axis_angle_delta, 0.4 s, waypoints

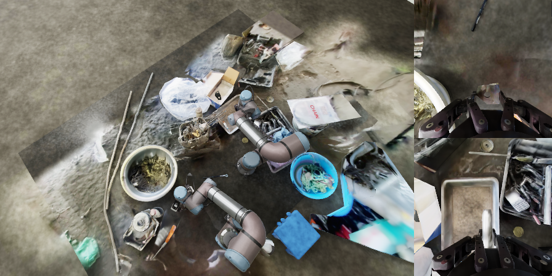R 143 -570 158, 1 0 -100, -78 62 -1, 27. L 428 168 125, 8 8 -99, -72 70 0, 61. Camera 227 220 1683, 8 -33 -94, -97 -23 0

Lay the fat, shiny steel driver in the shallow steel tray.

right position: -3.6 -7.0 -11.1; rotation: -0.01 0.00 1.00 0.4; gripper: 1.7
left position: -3.0 -1.2 -10.2; rotation: -0.04 0.99 0.16 0.1; gripper: 5.5
